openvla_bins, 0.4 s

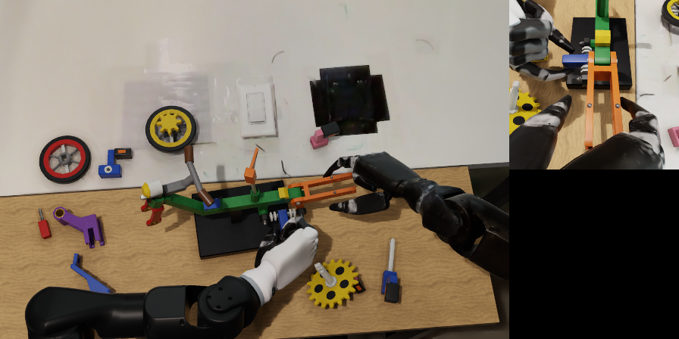R 126 37 1049, -74 36 57, -18 -92 34, 47, tips 16 81 171, 14 142 190, 6 91 124, -8 97 116, -31 110 118. L 52 101 1073, -12 -52 84, 98 -18 2, 30, tips -12 95 163, -12 148 170, -3 110 116, 11 112 111, 35 114 109. Camera 1118, 0 -35 -94

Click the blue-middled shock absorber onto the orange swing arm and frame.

126 130 127 128 128 127 143 128 128 128 128 128 128 128 128 128 128 128 128 128 128 128 128 127 128 127 127 127 105 128 128 128 128 128 128 128 128 128 128 128 128 128 128 128
